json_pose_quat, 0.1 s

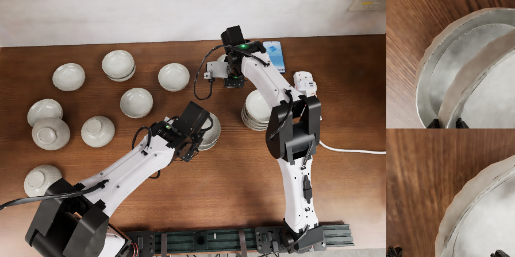R 544 -124 53, 34 -3 -94, 94 -7 34, 47. L 292 24 87, 28 -21 -94, 78 -52 34, 10. Camera 66 24 793, 36 0 -93, -4 -100 -1
{"right": {"position": [0.544, -0.124, 0.053], "rotation": [0.127, 0.722, 0.671, 0.115], "gripper": 0.047}, "left": {"position": [0.292, 0.024, 0.087], "rotation": [0.159, 0.869, 0.463, 0.074], "gripper": 0.010}}

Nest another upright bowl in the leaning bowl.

{"right": {"position": [0.545, -0.125, 0.049], "rotation": [0.127, 0.718, 0.675, 0.118], "gripper": 0.046}, "left": {"position": [0.289, 0.027, 0.075], "rotation": [0.141, 0.872, 0.464, 0.066], "gripper": 0.000}}
